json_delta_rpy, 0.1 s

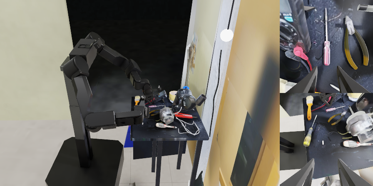R 424 -223 177, 5 71 -71, 100 -7 0, 43. L 454 73 64, 23 7 -97, 27 -96 -1, 35. Camera 551 -1548 1251, -9 82 -56, 99 11 0

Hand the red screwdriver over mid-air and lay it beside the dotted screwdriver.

{"right": {"grip": 0.44}, "left": {"position": {"x": -0.5, "y": 0.2, "z": -0.3}, "grip": 0.36}}
